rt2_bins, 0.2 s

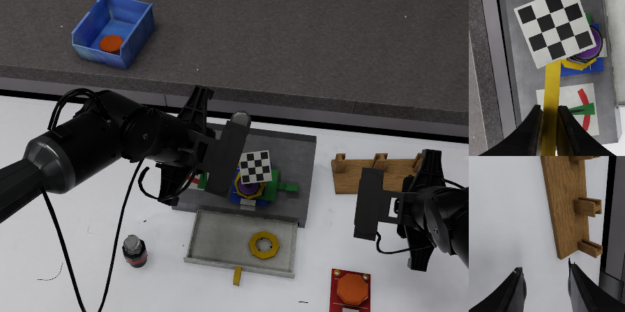R 429 -232 112, 57 1 -82, 82 1 57, 31. L 430 62 170, 50 -31 -81, -81 17 -56, 10. Camera 18 -46 758, 57 10 -81, 18 -98 0

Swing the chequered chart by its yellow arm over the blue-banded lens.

0 128 128 128 128 128 128 179 125 129 126 141 128 109 237
